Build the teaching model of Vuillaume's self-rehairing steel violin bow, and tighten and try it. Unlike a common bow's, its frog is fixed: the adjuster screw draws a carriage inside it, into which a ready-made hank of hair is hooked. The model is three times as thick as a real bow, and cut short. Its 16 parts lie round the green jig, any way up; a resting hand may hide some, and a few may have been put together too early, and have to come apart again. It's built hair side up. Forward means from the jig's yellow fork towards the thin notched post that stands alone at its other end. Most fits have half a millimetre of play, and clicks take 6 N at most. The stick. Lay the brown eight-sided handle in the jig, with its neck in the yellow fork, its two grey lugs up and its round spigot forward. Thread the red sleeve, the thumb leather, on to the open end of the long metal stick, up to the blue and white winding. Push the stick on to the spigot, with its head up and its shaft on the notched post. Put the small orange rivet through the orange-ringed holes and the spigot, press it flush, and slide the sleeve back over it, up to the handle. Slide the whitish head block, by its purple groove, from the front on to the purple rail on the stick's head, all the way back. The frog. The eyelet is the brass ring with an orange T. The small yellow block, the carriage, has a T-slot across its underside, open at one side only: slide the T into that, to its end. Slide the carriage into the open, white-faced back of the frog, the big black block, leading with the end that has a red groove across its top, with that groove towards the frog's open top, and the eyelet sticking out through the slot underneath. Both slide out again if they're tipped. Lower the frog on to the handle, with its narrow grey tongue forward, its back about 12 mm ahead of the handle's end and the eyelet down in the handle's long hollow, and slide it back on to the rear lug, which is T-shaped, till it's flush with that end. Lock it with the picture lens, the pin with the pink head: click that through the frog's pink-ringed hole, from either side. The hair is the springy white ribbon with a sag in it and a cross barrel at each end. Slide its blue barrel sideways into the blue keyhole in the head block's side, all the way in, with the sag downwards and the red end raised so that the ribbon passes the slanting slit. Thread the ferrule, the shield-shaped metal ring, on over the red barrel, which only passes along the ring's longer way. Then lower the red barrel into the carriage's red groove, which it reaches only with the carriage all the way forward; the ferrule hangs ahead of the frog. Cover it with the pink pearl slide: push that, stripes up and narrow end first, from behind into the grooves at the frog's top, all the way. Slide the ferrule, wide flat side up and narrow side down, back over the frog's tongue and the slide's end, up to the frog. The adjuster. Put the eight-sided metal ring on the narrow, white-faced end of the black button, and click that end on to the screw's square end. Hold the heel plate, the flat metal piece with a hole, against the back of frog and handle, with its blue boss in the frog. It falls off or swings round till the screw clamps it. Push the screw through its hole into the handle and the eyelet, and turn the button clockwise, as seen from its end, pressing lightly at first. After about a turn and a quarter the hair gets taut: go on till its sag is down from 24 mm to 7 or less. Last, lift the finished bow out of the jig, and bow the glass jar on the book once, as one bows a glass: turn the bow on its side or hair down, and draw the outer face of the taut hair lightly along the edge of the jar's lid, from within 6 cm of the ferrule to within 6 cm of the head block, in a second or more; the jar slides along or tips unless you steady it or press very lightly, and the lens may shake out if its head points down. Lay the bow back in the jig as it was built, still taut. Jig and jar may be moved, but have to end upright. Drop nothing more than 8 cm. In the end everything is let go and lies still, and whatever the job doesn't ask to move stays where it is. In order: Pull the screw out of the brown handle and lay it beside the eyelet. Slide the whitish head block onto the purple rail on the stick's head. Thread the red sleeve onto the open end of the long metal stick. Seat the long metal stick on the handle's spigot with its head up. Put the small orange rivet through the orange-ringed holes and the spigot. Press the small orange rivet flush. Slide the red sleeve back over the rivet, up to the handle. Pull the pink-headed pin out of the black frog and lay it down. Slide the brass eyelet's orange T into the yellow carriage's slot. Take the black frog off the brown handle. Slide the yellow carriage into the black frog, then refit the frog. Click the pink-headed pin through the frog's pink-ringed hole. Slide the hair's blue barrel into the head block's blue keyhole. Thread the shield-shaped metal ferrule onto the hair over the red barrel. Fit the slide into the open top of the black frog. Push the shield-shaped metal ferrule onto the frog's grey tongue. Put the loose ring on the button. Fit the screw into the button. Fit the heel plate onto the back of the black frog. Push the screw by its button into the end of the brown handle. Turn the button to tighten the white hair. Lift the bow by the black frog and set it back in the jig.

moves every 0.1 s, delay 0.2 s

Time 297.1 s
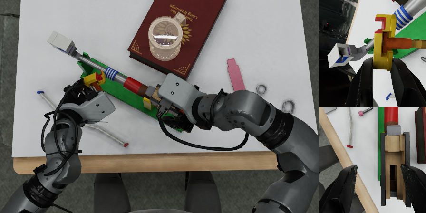C579 R504694288450584520545506589052e561656259 L456702302513558580535573441018e430678227

R502498509503502499500 L491491501512517510490
R499497507 L491491500513517510490
R499496506 L490491499513517509490e487478492
R500496506 L490491498514517509490e488478495
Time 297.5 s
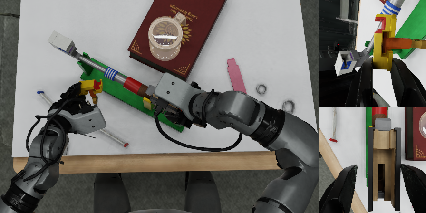C579 R506696290455586524545499589052e560655261 L455702300527552581512582444018e425672221

R499496506 L491491497514517508490
R499496506 L493493495514518508490
R500496506 L491493494515517509490
R499496506e501493501 L491494493515517510490
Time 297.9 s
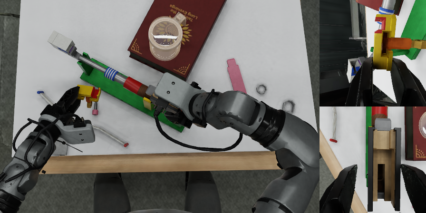C579 R506696290455586524546499589052e560654261 L454700297542542581494590456018e421666219

R499496506e501492502 L491494493515516509490
R499497506 L491493493515516509490
R499496506 L490492492515516509490
R499496506 L490492492516516509490
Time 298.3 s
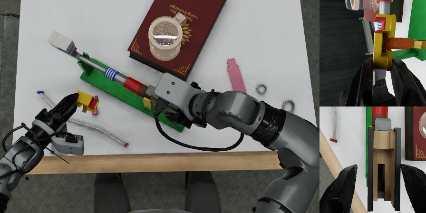C579 R506696290455586524546499589052e560653261 L454699293556532576479595475018e420663219

R499496505 L490493491516515509490
R499496506 L490493491517515509490
R499496506 L490492490517515508490
R500496506 L489491490517514508490
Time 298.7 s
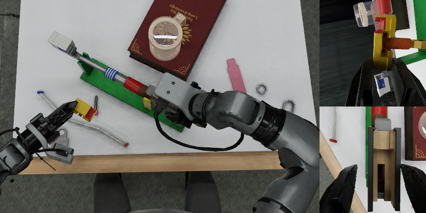C579 R506696290455586524546499589052e560653261 L454697288570524567470595498018e420662221

R500496506 L490492490516513508490
R499496506 L490492492515511507490
R500496506 L490492495514508506490
R500496506 L490493496512506505490
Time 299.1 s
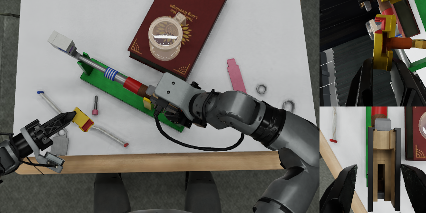C579 R506696290455586524546499589052e560653261 L454695283581516556467592521018e420662222

R499496506 L491493497511505505490
R499496506 L491493498511505505490
R500496506 L491492498511505505490
R500496506 L491494500509503504490
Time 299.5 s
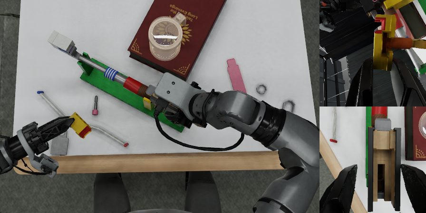C579 R506696290455586524546499589052e560653261 L454694280586512550468589534018e420662222

R499496506 L491496502506501503490
R500496506 L491496504504499503490
R500496506 L492497505503498503490
R499496506 L493496505503498502490
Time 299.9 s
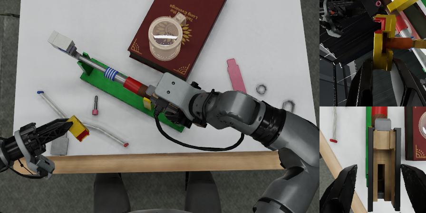C579 R506696290455586524546499589052e560653261 L453693279588511546469586540018e420662223

R499496506 L493496505503498503490
R500496506 L493496505503498503490
R500496506 L493496505503498502490
R499496506 L493496505503498502490
R500496506 L492496505503498502490
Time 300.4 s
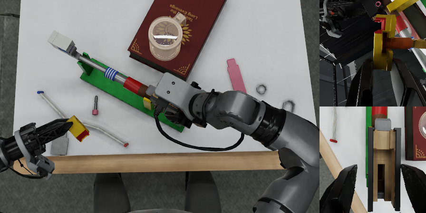C579 R506696290455586524546499589052e560653261 L453693279588511546468586540018e420662223

R500496506 L492496505503498502490
R499496506 L492496505503498503490
R500496506 L493497505503498503490
R500496506 L493497505503498503490
R499496506 L493496505503498502490
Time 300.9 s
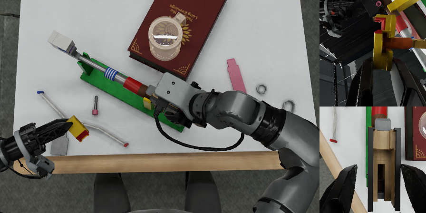C579 R506696290455586524546499589052e560653261 L453693279588511546468586540018e420662223

R499496506 L493496505503498502490
R500496506 L493496505503498502490
R500496506 L493496505503498502490
R499496506 L493496505503498502490
R500496506 L493496505503498502490
R500496506 L494497505503498502490
R500496506 L496498503
R500496506 L497499502
R500496506 L498499501
R499496505 L498499501
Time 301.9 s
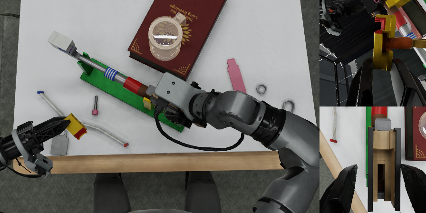C579 R506696290455586524546499589052e560653261 L452692280587511548467585541018e420661223

R499497504
R499497504
R500497504
R499497504
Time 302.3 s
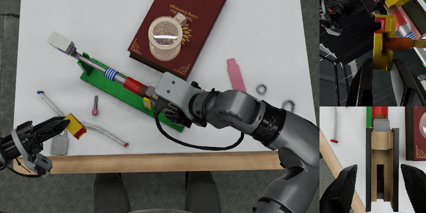C579 R505696290455586523546500589052e560653261 L452692280587511548467585541018e420661223

R500497504
R500497504
R500497504
R500497504
R500497504
R500497504
R500497504
R500497503
R499497502
R499498502
R499498501
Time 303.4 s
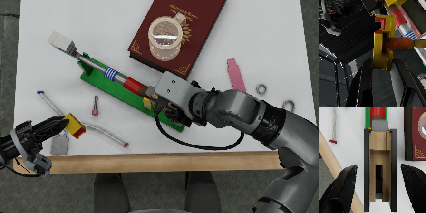C579 R506696290455586524546499589052e560653261 L451692280587511548466584542018e420661223

hold
hold
hold
hold
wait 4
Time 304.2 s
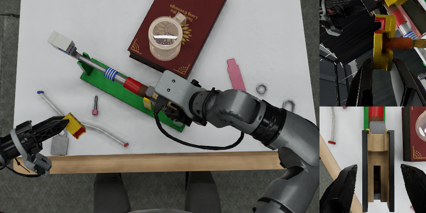C579 R505695291455586525547498588052e560653261 L451692280587511548466584542018e420661223

R496506501
R493510502
R494513504499501500500
R498514503
R498512502
R498511502
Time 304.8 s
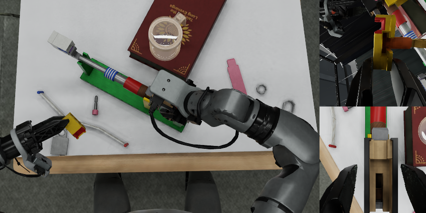C579 R503697292454585525546499589052e558654262 L451692280587511548466584542018e420661223

R498511502
R499511501
R500510501
R500509500
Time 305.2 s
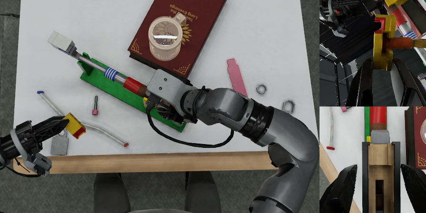C579 R501700293454585525547499588052e557656262 L451692280587511548466584542018e420661223

R500507500
R501505499
R502504499499500500460
R502504499499500500460
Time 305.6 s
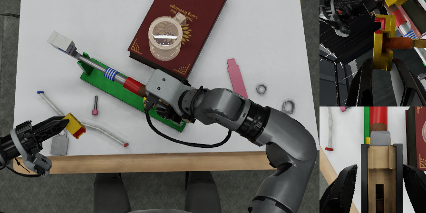C579 R501702293454585525547499588052e556656262 L451692280587511548466584542018e420661223

R502504499499500499461
R502504499499500499461
R502504498499500499460
R502504498
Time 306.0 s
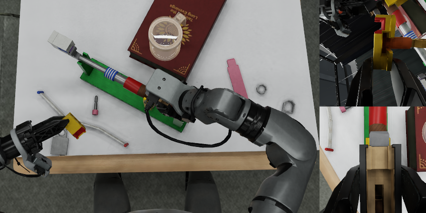C579 R501702293454585525547500588040e556656263 L451692280587511548466584542018e420661223

R502504498
R502504498
R502504498
R502504498
R502504498
R502504498
R502504498
R502504498
R502504498
R499502499
R497502500
R496501501500500500490
R495500502
R494499502500499501490
R493499502
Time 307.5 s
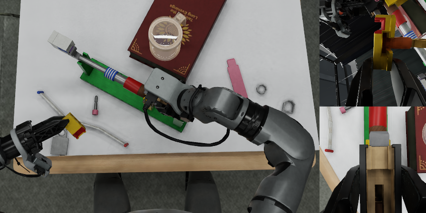C579 R500702294454585525547500588040e555656263 L451692280587511548466584542018e420661223

R493498503
R493497503
R495497502
R497497501
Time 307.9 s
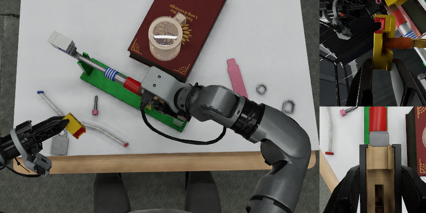C579 R498702295454585525547500588040e554656264 L451692280587511548466584542018e420661223

R498498500
R498498501
R498498501
R498498500
R498497500
R498497500
R498497501
R498497501
R498497501
R498497501
R498497501
R498497501
R498497501
R498497501
R498498500
R498498500
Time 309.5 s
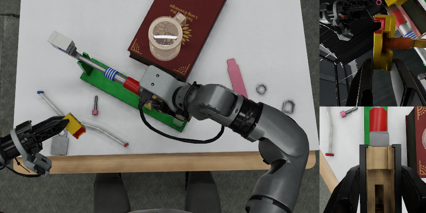C579 R498701295454585525547500588040e553656264 L451692280587511548466584542018e420662223

R499498501
R499498500
R499498500
R499498501
R499498501
R499498501
R499498500
R500496500500500501490 L510503511
R502493499499501501490 L520505522
R502493499 L521507520
R500488500 L522511518498500502490
R499485500 L525512521
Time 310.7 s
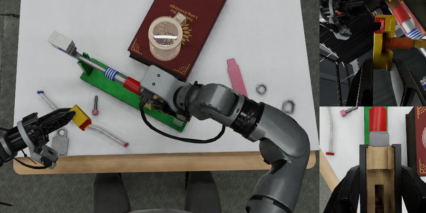C579 R498701295454585524547501588040e553656264 L456692286587510548467584543018e421664227

R499486501 L523509519
R499486500 L525514512
R499484501 L529520507
R500486501 L527516505
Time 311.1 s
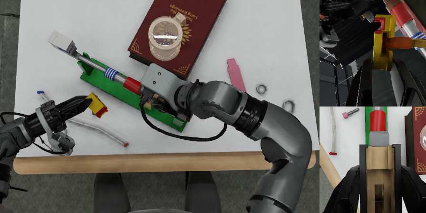C579 R498697294454585524547501588040e554654265 L464696293587512549465584542018e424669231

R498485498502492499490 L515507502
R498484497505485498490 L506502501
R498484496507480496490 L505499500
R499488495507479495490 L505499499
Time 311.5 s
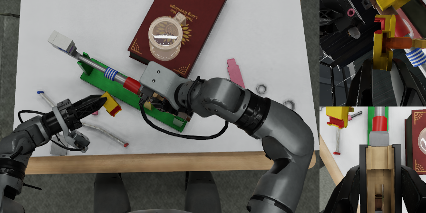C579 R498691294452585521540500592040e554650265 L470700294586513549464584541018e427672233

R497489495506478495490 L505499500
R498491495506478495490 L505499499
R498493495506479496490 L505499499
R498494495507479496490 L505499500
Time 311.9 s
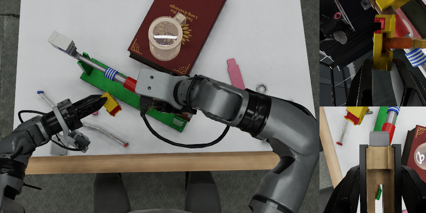C579 R497688292452586515518493598040e554644266 L470700294586513549464584541018e427672233

R497495495507478496490 L505499499
R497496495507478496490 L505499499
R497498496507478496490 L505499499
R497499495507478495490 L505499499
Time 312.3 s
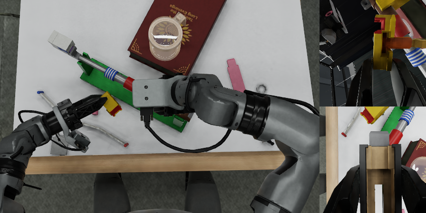C579 R496686289453588508491486599040e554639266 L470700294586513549464584541018e427672233

R497500495507478495490 L504499499
R497501495507479496490 L503499500
R496503495507478496490 L502499500
R496503495507478496490 L502499500
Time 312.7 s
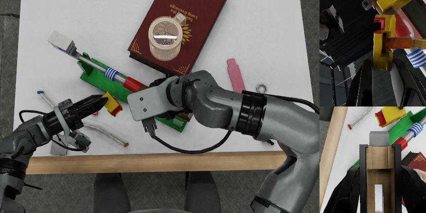C579 R495686286457590501461480590040e553637266 L470700294586513549464584542018e427672233

R496504495507478496490 L502499500
R497505497507479496490 L502499500
R497507497507479496490 L502499500
R497507497507479495490
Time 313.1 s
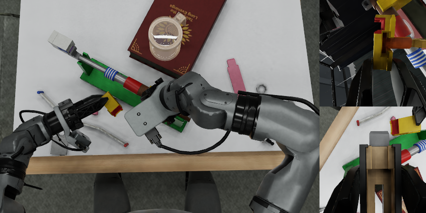C579 R493688283461592496438477575040e552637267 L470700294587513549464584542018e427672233

R497509496507478495490
R497509496507478496490
R498511497507479496490
R498512497507479496490
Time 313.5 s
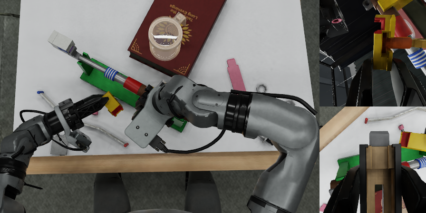C579 R492691280468594493419476553040e549637268 L471700294587512548465584542018e427672233

R498513496507479495490
R498513496507479495490
R498514497507479495490e490510503
R498514498507479495490e490510503
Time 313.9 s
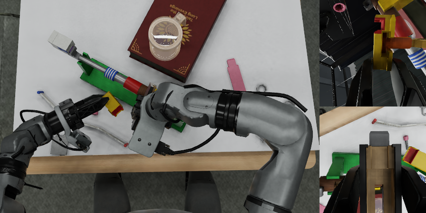C579 R491696278475596492407478528040e546639269 L471700294587512548465584542018e427672233

R498515498506479496490
R497514498507479496490
R499518497506479495490
R499519497506479495490
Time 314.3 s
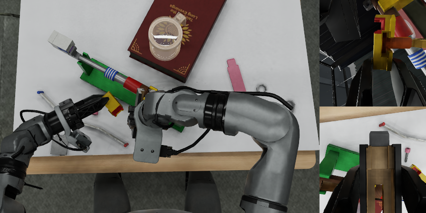C579 R490700276481598493402481504040e542642270 L471700294587512548465584542018e427672233

R499519497506480495490
R500519497506480495490
R499520497506480495490
R500521498506479495490
